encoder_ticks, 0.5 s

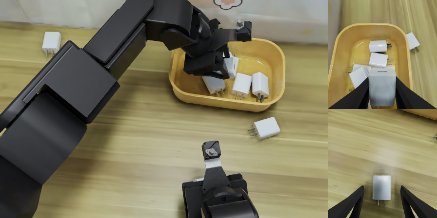R joints -22 30 78 -124 -9 -67 80, 289 -88 56, 50 13 -86, 25 -97 0, 58. L joints 57 4 -41 39 30 -65 -50, 525 -108 99, -3 -62 -78, -100 5 0, 36. Camera 124 -21 763, 41 4 -91, 9 -100 0
1797,2385,2934,640,1947,1290,2953,58,2694,2092,1576,2493,2387,1310,1482,36

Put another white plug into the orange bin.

1785,2380,2929,654,1917,1290,2987,59,2693,2103,1576,2486,2370,1313,1455,20
